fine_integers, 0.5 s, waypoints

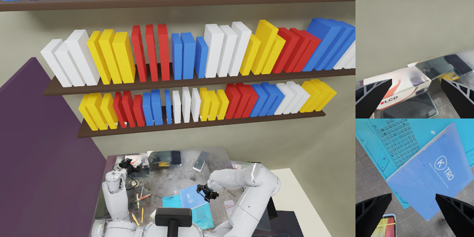R 316 -185 67, -4 23 -97, 31 93 20, 71. L 469 301 196, 79 -24 -57, -26 -96 3, 90. Camera -51 -19 1253, 67 3 -74, 5 -100 0
31568,-18548,6702,-4712,-30161,-3355,7092,46890,30095,19567,26361,-3290,13677,8980

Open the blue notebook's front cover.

24421,-11846,6994,-4547,-29450,-5143,7028,46889,30095,19566,26361,-3290,13677,8980
